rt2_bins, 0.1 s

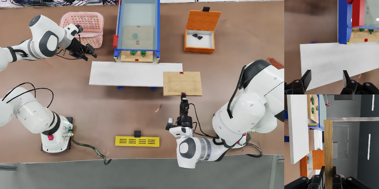R 89 -214 257, 100 -6 -1, 1 0 100, 16. L 339 288 261, 0 -48 -88, -4 -88 48, 66. Camera -304 -4 1267, 38 1 -93, -2 -100 -1

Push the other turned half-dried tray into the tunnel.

0 128 128 128 128 128 128 254 128 130 128 127 128 128 65
